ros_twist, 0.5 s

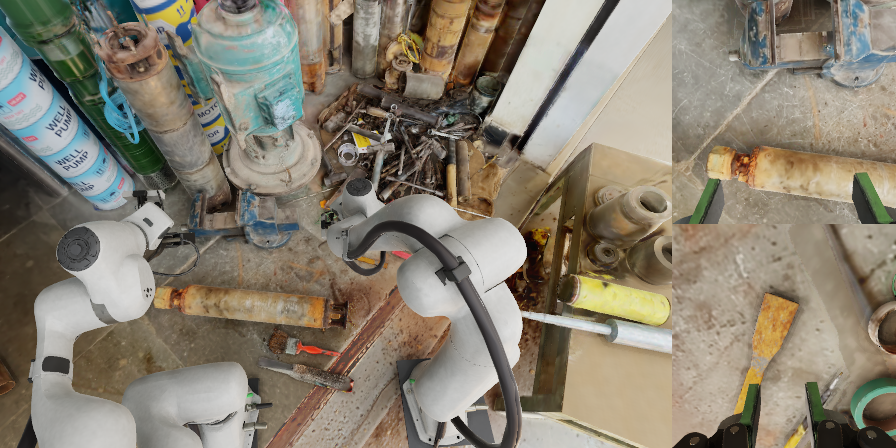R 458 -114 77, 0 0 -100, 100 0 0, 30. L 351 365 403, 48 0 -87, 0 -100 -1, 86. Camera -85 -25 1213, 48 -2 -88, -8 -100 -2

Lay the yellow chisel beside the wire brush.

right_twist: {linear: {x: 0.002, y: -0.001, z: -0.001}, angular: {x: 0.00, y: 0.00, z: 0.01}}
right_gripper: {position: 0.030}
left_twist: {linear: {x: 0.000, y: 0.000, z: 0.000}, angular: {x: 0.00, y: 0.00, z: 0.00}}
left_gripper: {position: 0.086}
